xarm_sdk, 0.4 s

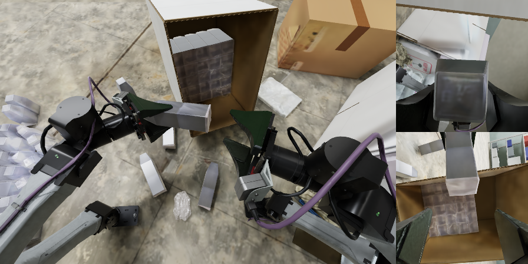R 192 -98 384, 48 86 -18, 39 -3 92, 87. L 255 51 350, 49 -85 -18, 41 4 91, 50. Camera 54 -6 728, 37 -4 -93, -5 -100 3
right.set_servo_cartesian([191.7, -97.8, 384.3, 100.9, -20.1, 146.9])
right.set_gripper_position(850)
left.set_servo_cartesian([254.6, 51.3, 350.0, 101.4, 21.8, 33.9])
left.set_gripper_position(485)

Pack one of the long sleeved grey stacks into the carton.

right.set_servo_cartesian([191.6, -97.9, 384.1, 100.9, -20.2, 146.8])
left.set_servo_cartesian([252.2, 49.1, 352.3, 100.5, 21.7, 32.6])
left.set_gripper_position(70)
